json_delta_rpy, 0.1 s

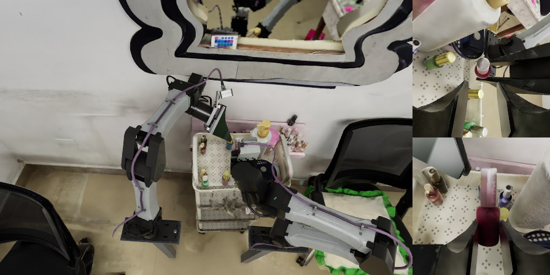R 227 -62 298, 95 14 -27, 16 -99 3, 25. L 278 -21 341, -24 -92 -32, -68 -9 73, 34. Camera -158 41 1016, 53 1 -85, 6 -100 2

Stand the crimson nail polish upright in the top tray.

{"right": {"grip": 0.16}, "left": {"grip": 0.39}}
